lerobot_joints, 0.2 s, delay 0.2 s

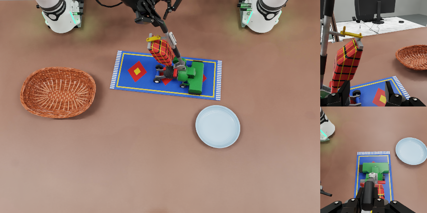R joints -39 50 110 -120 -47 127 4, 313 -5 408, 5 53 -85, 99 -11 -1, 19. L joints -64 -2 -29 -141 88 121 -135, 169 -5 271, 84 -37 -39, -41 -91 -2, 59. Camera 844 27 1039, -33 -2 -94, -2 100 -2
{"right_j1.pos": -39.3, "right_j2.pos": 50.2, "right_j3.pos": 110.5, "right_j4.pos": -120.4, "right_j5.pos": -47.4, "right_j6.pos": 126.7, "right_j7.pos": 4.4, "right_grip.pos": 21, "left_j1.pos": -63.8, "left_j2.pos": -2.2, "left_j3.pos": -29.5, "left_j4.pos": -140.8, "left_j5.pos": 87.8, "left_j6.pos": 121.1, "left_j7.pos": -134.7, "left_grip.pos": 67}

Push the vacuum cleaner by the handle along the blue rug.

{"right_j1.pos": -18.3, "right_j2.pos": 42.4, "right_j3.pos": 98.1, "right_j4.pos": -100.0, "right_j5.pos": -41.0, "right_j6.pos": 114.4, "right_j7.pos": 1.4, "right_grip.pos": 0, "left_j1.pos": -63.8, "left_j2.pos": -2.2, "left_j3.pos": -29.5, "left_j4.pos": -140.8, "left_j5.pos": 87.8, "left_j6.pos": 121.1, "left_j7.pos": -134.7, "left_grip.pos": 67}
